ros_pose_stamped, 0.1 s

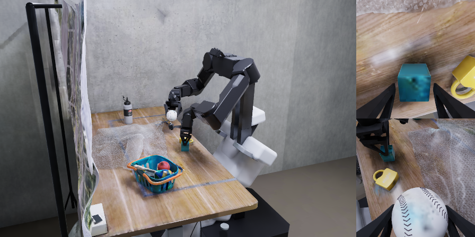R 317 -159 138, 39 69 -61, 87 -50 -1, 71. L 323 94 53, 8 -4 -100, -38 -92 0, 56. Camera 947 1686 824, -32 -88 -34, -94 34 0
right_pose: {position: {x: 0.3165, y: -0.1588, z: 0.1375}, orientation: {x: -0.778, y: -0.447, z: -0.381, w: 0.223}}
right_gripper: {position: 0.0709}
left_pose: {position: {x: 0.3227, y: 0.0945, z: 0.0535}, orientation: {x: 0.980, y: -0.194, z: 0.044, w: 0.009}}
left_gripper: {position: 0.0563}

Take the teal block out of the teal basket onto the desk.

right_pose: {position: {x: 0.3165, y: -0.1586, z: 0.1375}, orientation: {x: -0.778, y: -0.447, z: -0.381, w: 0.223}}
right_gripper: {position: 0.0299}
left_pose: {position: {x: 0.3232, y: 0.0950, z: 0.0692}, orientation: {x: 0.977, y: -0.207, z: 0.051, w: 0.013}}
left_gripper: {position: 0.0579}
